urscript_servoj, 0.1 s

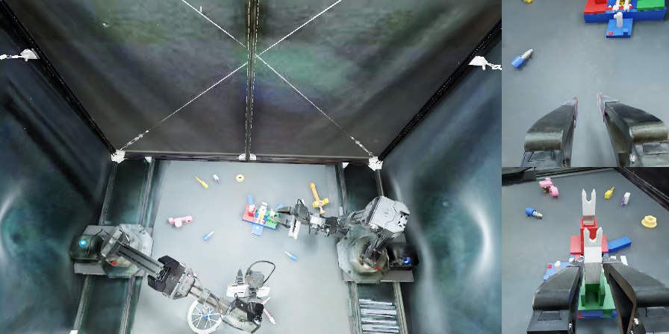R joints -30 9 67 -15 -61 4, 143 -111 95, 26 93 -27, 96 -27 0, 16. L joints -25 54 -35 46 107 -111, -62 4 66, 84 16 -52, 3 -97 -25, 20. Camera -202 5 1269, 43 -2 -90, 2 -100 3
servoj([-0.5290, 0.1619, 1.1632, -0.2673, -1.0700, 0.0677]) # right
rq_move(186) # right
servoj([-0.4422, 0.9441, -0.6088, 0.8004, 1.8701, -1.9453]) # left
rq_move(170) # left

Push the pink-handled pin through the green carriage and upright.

servoj([-0.5335, 0.1599, 1.1629, -0.2729, -1.0730, 0.0674]) # right
rq_move(255) # right
servoj([-0.4144, 0.8456, -0.5044, 0.7152, 1.7905, -1.8111]) # left
rq_move(127) # left
